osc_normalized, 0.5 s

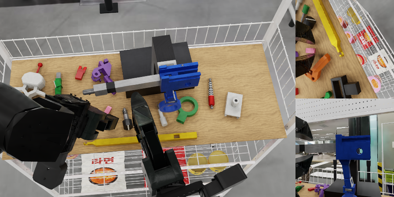R 507 40 197, 96 27 1, 1 0 -100, 30. L 552 117 30, 39 -24 -89, 50 86 -1, 20. Camera 239 38 774, 43 -3 -90, -8 -100 0

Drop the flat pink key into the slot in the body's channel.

[0.000, 0.000, 0.000, 0.000, 0.000, 0.000, 0.35, -0.007, -0.003, 0.011, 0.006, 0.000, -0.016, 1.00]
